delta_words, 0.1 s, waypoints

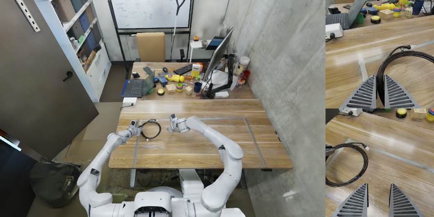R 34 1110 679, -21 86 47, 92 1 40, 50. L -222 1191 745, 25 69 68, 94 -1 -34, 16. Camera 1276, -2 78 62, 100 3 0

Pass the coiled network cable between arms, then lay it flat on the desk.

R right 26 up 4 near 16 tipaway 3 tipleft 1 open 25 L left 30 down 10 away 10 ccw 4 close 16
